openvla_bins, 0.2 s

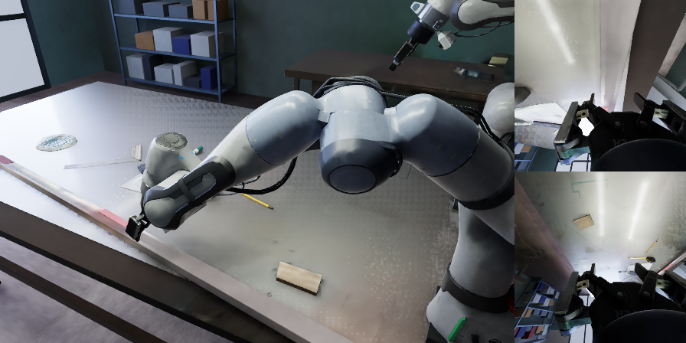R 471 -359 1282, -41 65 63, -51 41 -76, 88. L -302 165 1035, -33 68 65, -56 41 -72, 88. Camera 728, 0 -87 -49

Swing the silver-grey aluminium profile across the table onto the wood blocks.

128 128 128 128 128 128 255 128 137 133 128 128 128 254
